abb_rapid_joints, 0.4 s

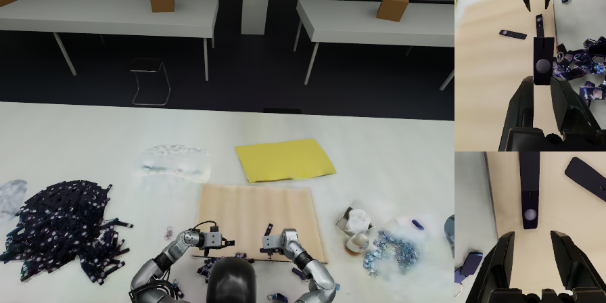R joints -68 -56 58 8 -9 30 71, 327 -196 43, 15 0 -99, 99 6 15, 37. L joints -53 64 -40 -10 -33 15 -48, 295 45 119, 19 -81 -56, -96 -4 -28, 17. Camera -101 22 1073, 68 4 -73, 8 -100 2
T_ROB_R: MoveAbsJ [-68.0,-56.4,58.1,8.1,-8.8,30.3,71.1], vmax, fine, tool0;
T_ROB_R: g_MoveTo 36.8;
T_ROB_L: MoveAbsJ [-52.7,63.9,-40.3,-9.7,-33.3,14.9,-48.4], vmax, fine, tool0;
T_ROB_L: g_MoveTo 16.9;

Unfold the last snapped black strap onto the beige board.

T_ROB_R: g_MoveTo 38.2;
T_ROB_L: MoveAbsJ [-44.2,51.2,-21.5,-6.9,-24.5,-7.2,-54.4], vmax, fine, tool0;
T_ROB_L: g_MoveTo 0.0;
